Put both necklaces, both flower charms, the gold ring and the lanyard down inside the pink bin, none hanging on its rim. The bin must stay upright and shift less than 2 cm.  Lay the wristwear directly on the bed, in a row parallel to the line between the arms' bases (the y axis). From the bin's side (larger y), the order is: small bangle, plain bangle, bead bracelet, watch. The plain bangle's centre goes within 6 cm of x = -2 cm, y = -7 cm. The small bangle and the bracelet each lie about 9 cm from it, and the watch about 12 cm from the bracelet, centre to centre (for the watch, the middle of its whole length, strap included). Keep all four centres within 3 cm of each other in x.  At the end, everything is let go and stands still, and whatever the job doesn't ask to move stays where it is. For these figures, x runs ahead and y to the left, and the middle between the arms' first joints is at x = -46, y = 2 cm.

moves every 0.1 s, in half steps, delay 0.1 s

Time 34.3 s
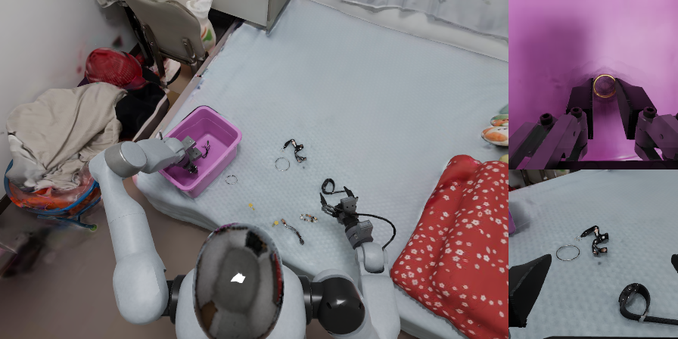C565 R578781363474531591596501527099e591742205 L435834403515598516573499432021e408688340

L503496506
L501496506
L501498504
hold
hold
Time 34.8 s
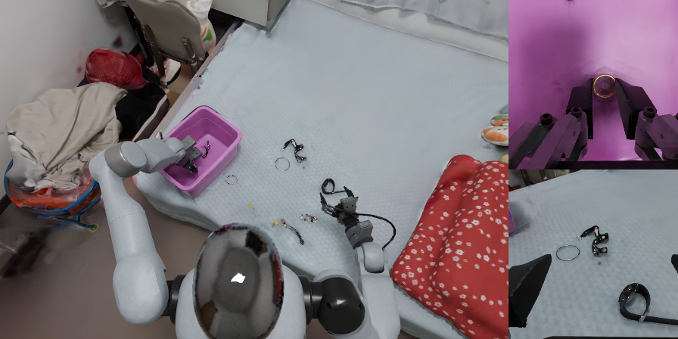C565 R578781363474531591596501527099e591742205 L435833404516597516573500432021e408688340

hold
hold
L500498500500502500514
L500498500500502500514
L500500500500500500512
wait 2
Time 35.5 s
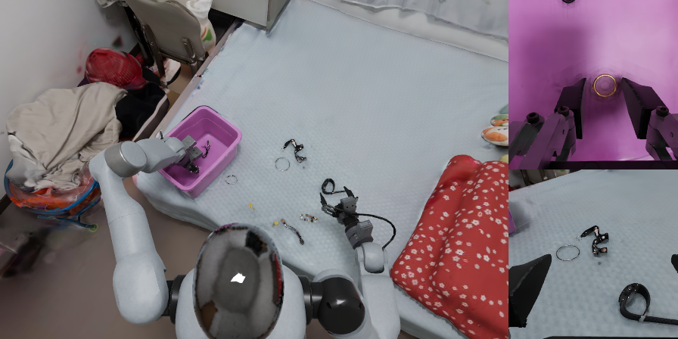C565 R578781363474531591596501527099e591742205 L435833404516597516573500432034e408687340

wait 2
L500480500
L502462500
L506430499
L507414493
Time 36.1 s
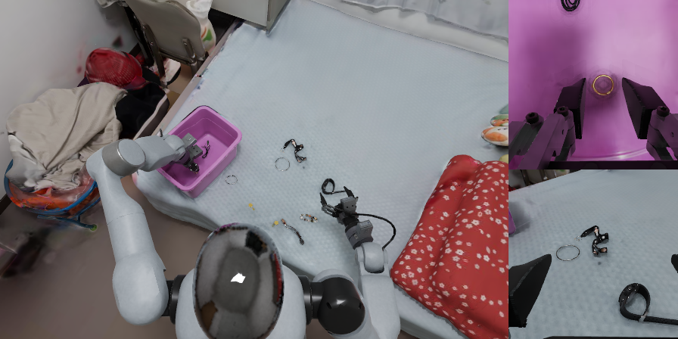C565 R578781363474531591596501527099e591742205 L436828404516597516573500431034e407683339

L515396491
L522388486e469422467
L529386482e473422462
L535386479502498498500
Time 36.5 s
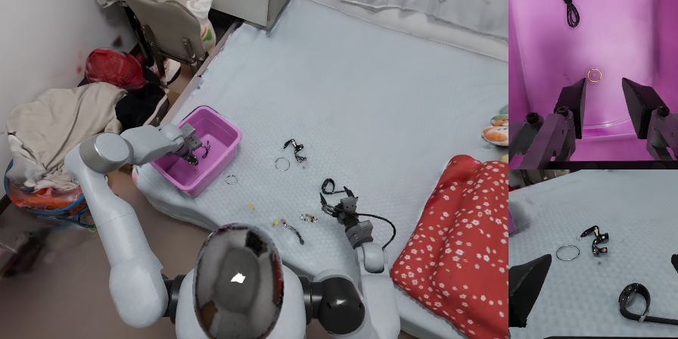C565 R578781363474531591596501527099e591742205 L438806402515598516573500432034e403667334

L545392471
L553396466
L559422458e521430472
L559446458500500498500e535436479
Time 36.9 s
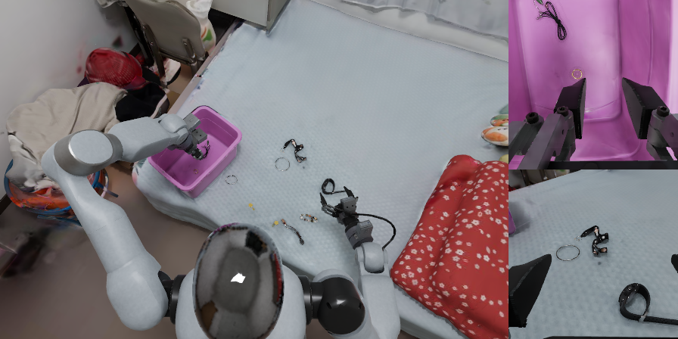C565 R578781363474531591596501527099e591742205 L447785397516597518574500433034e402653327

L556476451
L554490453
L560502452500500500500
L562508454e542478504
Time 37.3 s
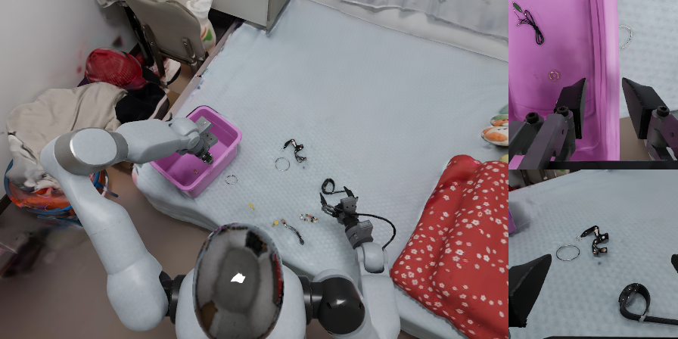C565 R578781363474531591596501527099e591742205 L459779389516597518575500434034e408645325

L558518450e542484508
L550522454500500500500
L553528455
L556532451
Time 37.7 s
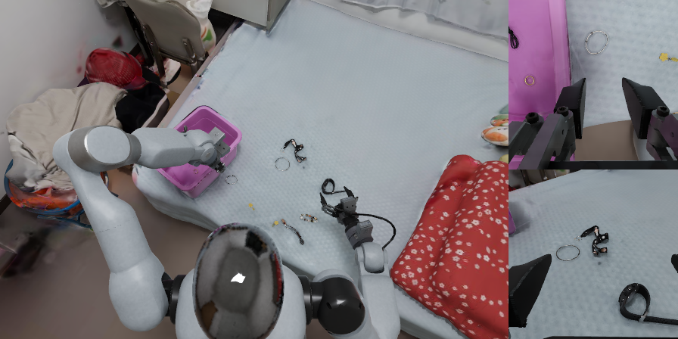C565 R578781363474531591596501527099e591742205 L470783381516597519576501435034e414643327

L554534453
L553534455e504536524
L553536455500500498500e495546527
L554536453
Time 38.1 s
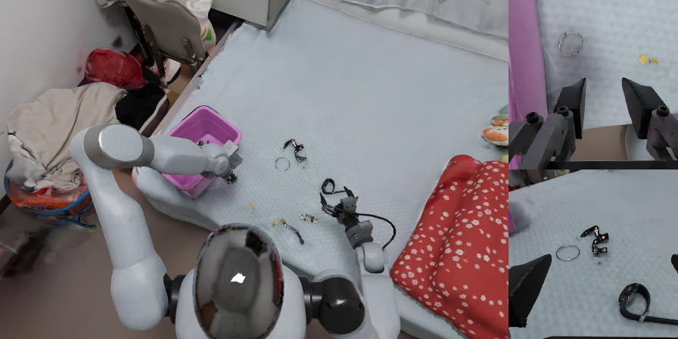C565 R578781363474531591596501527099e591742205 L481789373516597520575501434034e419648331

L552536453
L553536455e506556529
L551538458e493570530
L551538458
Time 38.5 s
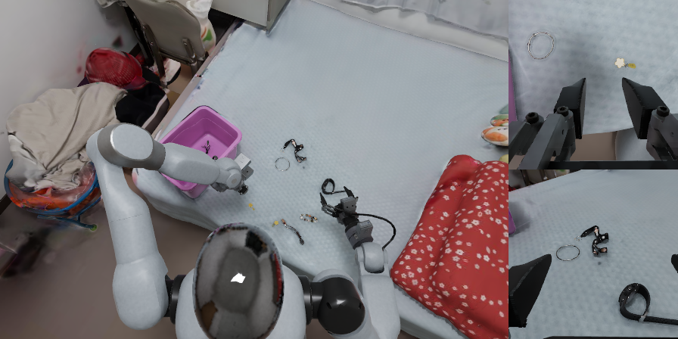C565 R578781363474531591596501527099e591742205 L491796365516597520576501435034e422657337

L551536460500498498500
L550536462e511570524
L549538460e501586524
L551540460
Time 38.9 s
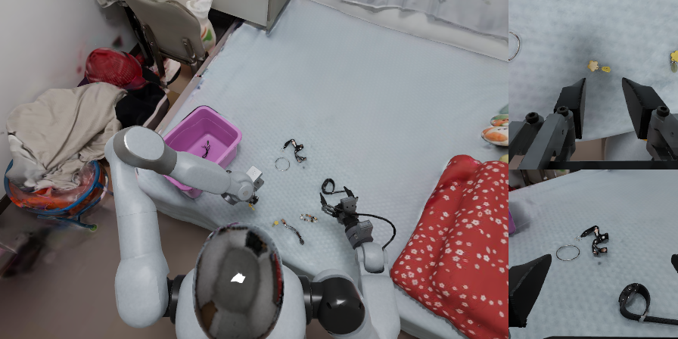C565 R578781363474531591596501527099e591742205 L501804358516597520576501435034e425669342

L552538462
L552540462e517584513
L548542464e506602511
L550544462
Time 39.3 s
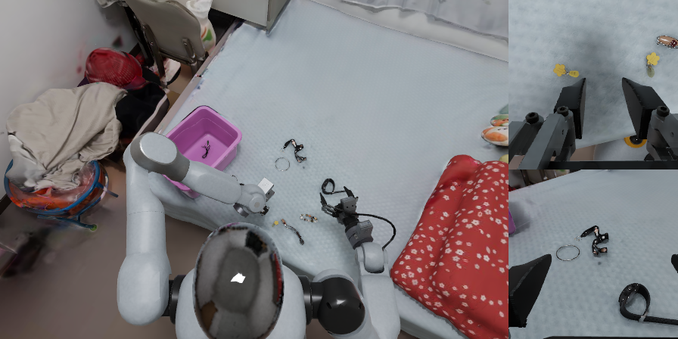C565 R578781363474531591596501527099e591742205 L512812350516597520576501435034e430684345

L547538469
L542532474e510582498
L529526480e490588492
L523526479
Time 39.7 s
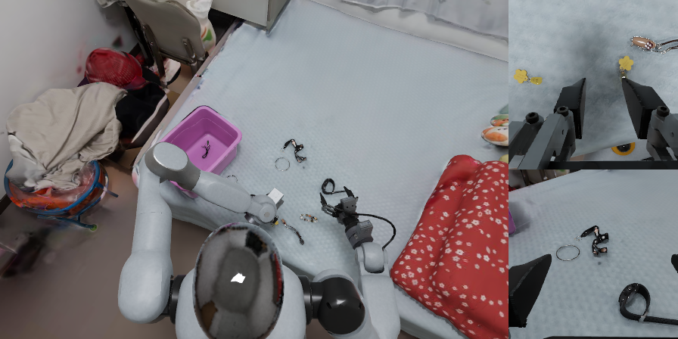C565 R578781363474531591596501527099e591742205 L520819344516597520576501435034e434699346

L519520490
L515516493e494554489
L511514494e483562487
L508514490
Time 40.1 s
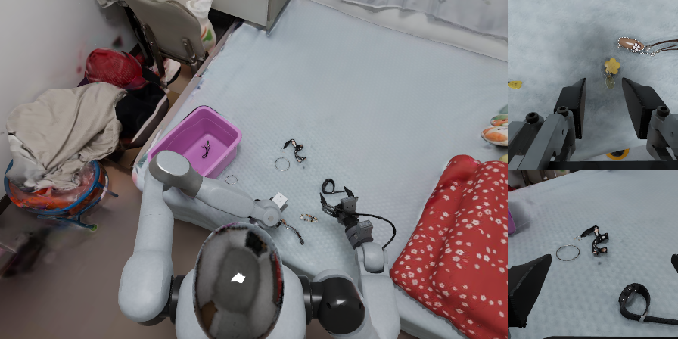C565 R578781363474531591596501527099e591742205 L524823342517597520576501435034e434710344

L509510496
L509510496e493540487
L509512494e489550484
L505512493
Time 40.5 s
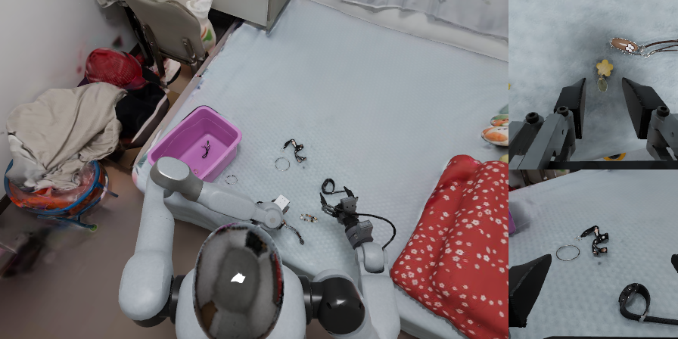C565 R578781363474531591596501527099e591742205 L526825341517597520576500435034e433717342

L500504500
hold
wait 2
L503516504
L505530507
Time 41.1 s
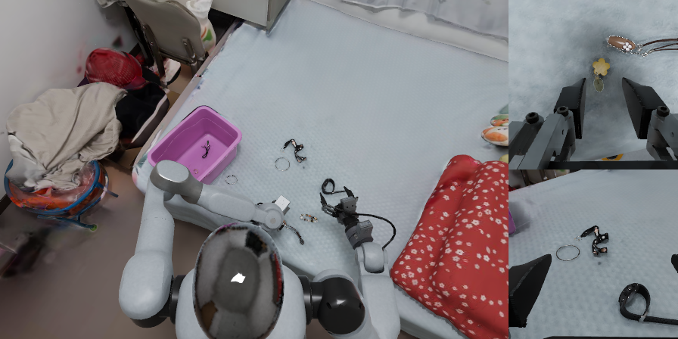C565 R578781363474531591596501527099e591742205 L527826340517597520576500435034e433721341

L505532505e499540484
L503526506e495542483
L502522502
L501516506
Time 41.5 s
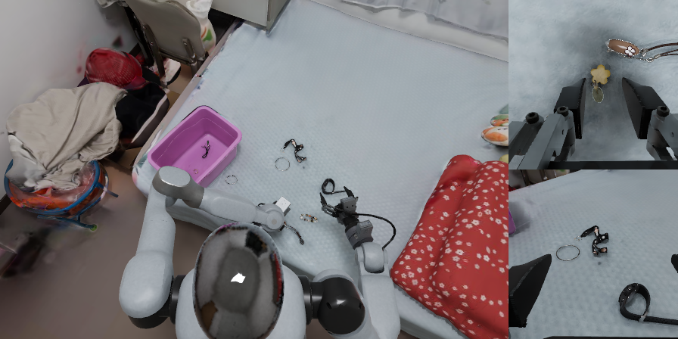C565 R578781363474531591596501527099e591742205 L528832341517597520576500435034e433727339

L503514504
L502516502e498522490
L502518502e498524488
L500514502
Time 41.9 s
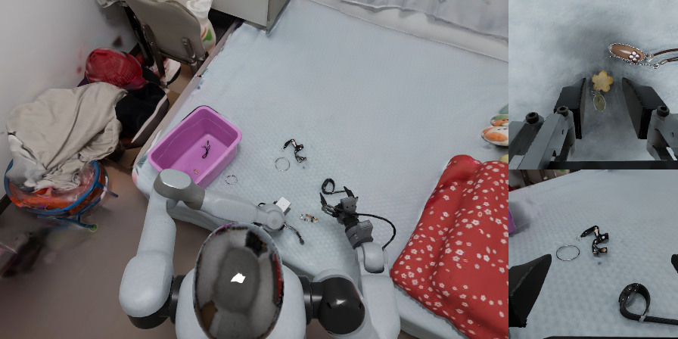C565 R578781363474531591596501527099e591742205 L528835342517597520576500435034e433729338

L499506504
hold
L498504498
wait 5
L500504498500500500466
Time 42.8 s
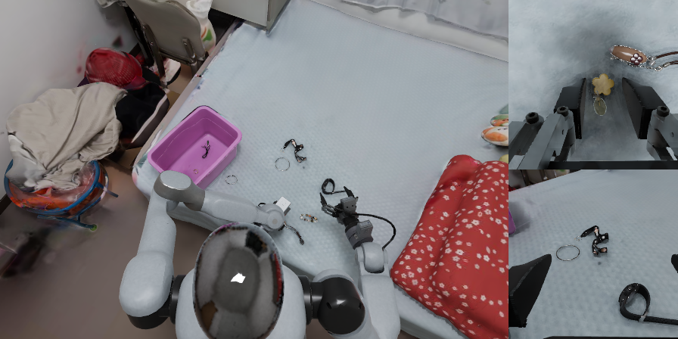C565 R578781363474531591596501527099e591742205 L529836343517597520576500435034e433731337

L500504498500500500466
L499502496498500500476
L499502496498500500483
L499502496500500500483
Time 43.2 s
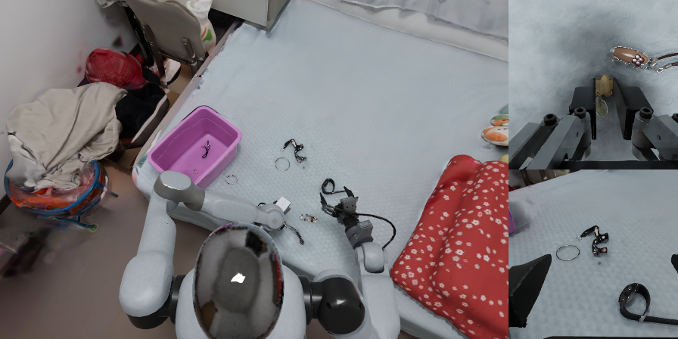C565 R578781363474531591596501527099e591742205 L529836343517596520576500435018e433731337

L499502496500500500483
L497502496
L497502496
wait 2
L491484504
L483468507
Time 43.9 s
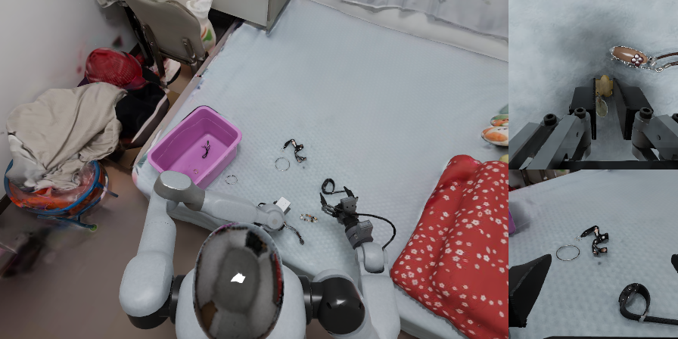C565 R578781363474531591596501527099e591742205 L528836342517597519576500435018e432730337

L465446531
L453430543
L435424555502502500490
L431422556500504500490
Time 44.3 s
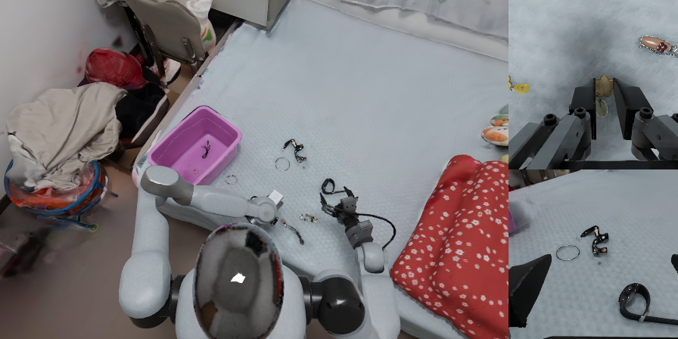C565 R578781363474531591596501527099e591742205 L519826347516597518576500435018e423723338

L426420561500504500490
L426422559500504500490
L424424561500504502490e438400495
L426424559500504502490e446394492
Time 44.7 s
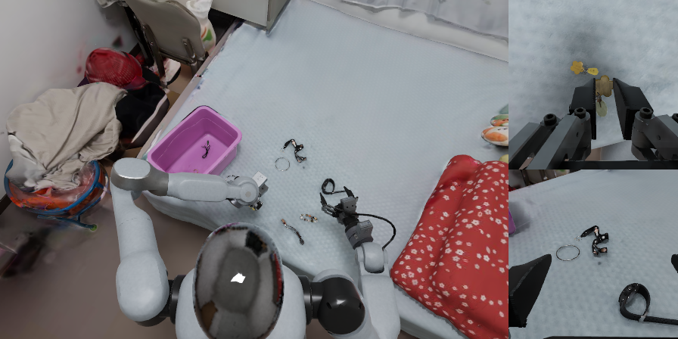C565 R578781363474531591596501527099e591742205 L503812357516598515574499433018e408708338

L421422564502506502490
L418426560500506502490
L418426560501504504490e497334482
L417422567501504506490e514332475
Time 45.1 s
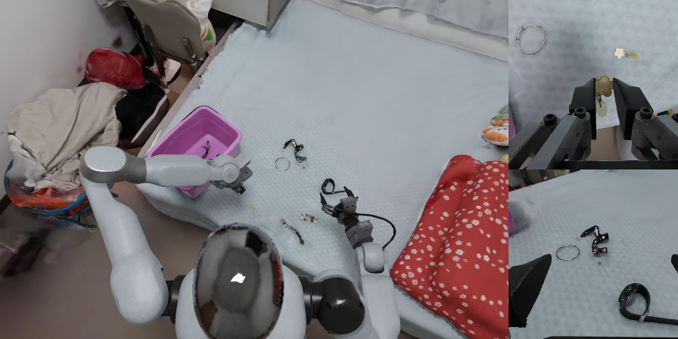C565 R578781363474531591596501527099e591742205 L487799367515598512571497430018e399685335

L413422569501506506490
L411424570503506506490
L426438559503504504490
L442452548e522430476
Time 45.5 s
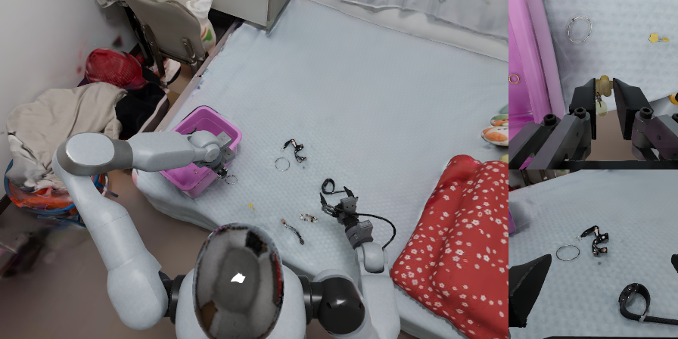C565 R578781363474531591596501527099e591742205 L470785378513599510568498427018e401658329

L445466543501502504490e519450482
L440468546501504506490
L439484544
L439496544502502502490
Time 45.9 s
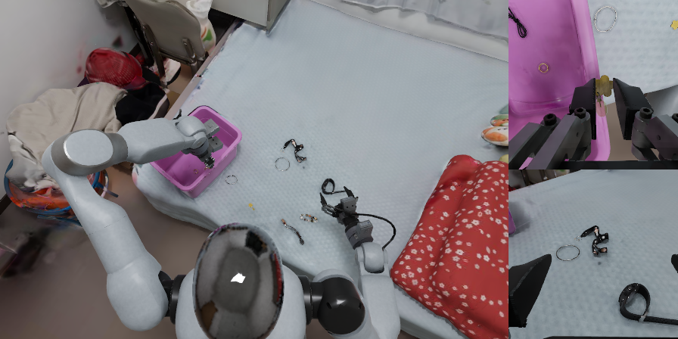C565 R578781363474531591596501527099e591742205 L458779385511599508566499425018e404650326

L442518537e518494507
L449536532500502502490e531496514
L452544525
L462548526500504502490
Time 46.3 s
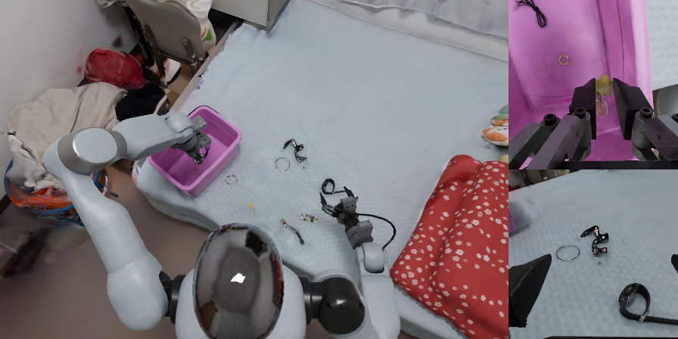C565 R578781363474531591596501527099e591742205 L446785391510599508565499424018e405650327

L467556519e525524526
L469556518e532522527
L470558516501502504490
L474560515
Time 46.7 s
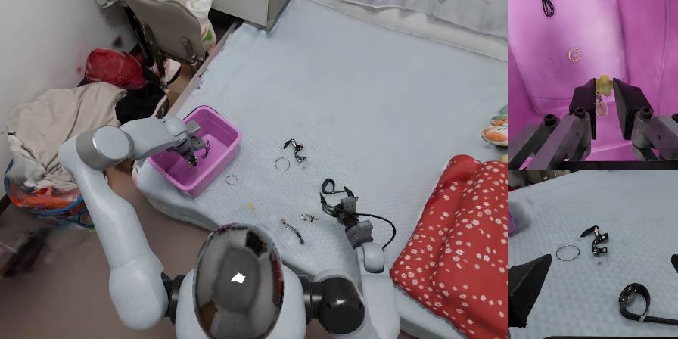C565 R578781363474531591596501527099e591742205 L439797393510599507564499423018e409656332

L478562514500504502490
L478562514
L482562514
L482562512
